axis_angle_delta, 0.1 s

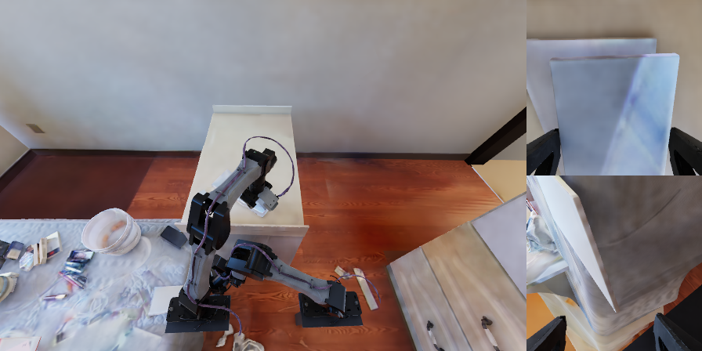R 66 266 30, -45 73 -52, 5 -56 -83, 58. L 357 29 344, 2 3 -100, -78 63 0, 71. Camera -78 30 1046, 63 -4 -78, -3 -100 2

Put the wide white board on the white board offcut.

right position: 0.0 0.0 0.0; rotation: 0.99 -0.13 -0.08 0.1; gripper: 5.9
left position: 0.4 0.1 -2.0; rotation: 0.88 0.39 -0.26 1.0; gripper: 3.0
